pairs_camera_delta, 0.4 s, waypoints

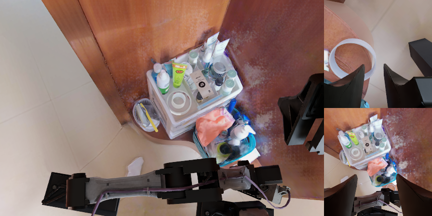R 204 -12 347, -7 -65 75, 100 -8 2, 60. L 305 287 940, 37 44 82, -41 87 -28, 29. Camera 1028, 0 -31 -95

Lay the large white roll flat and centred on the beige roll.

R: position x=+1 y=-4 z=+1 rotation rx=+0.3 ry=-0.3 rz=+0.6 grip=+1 | L: position x=+1 y=+1 z=+16 rotation rx=+0.4 ry=+0.3 rz=-0.1 grip=+1
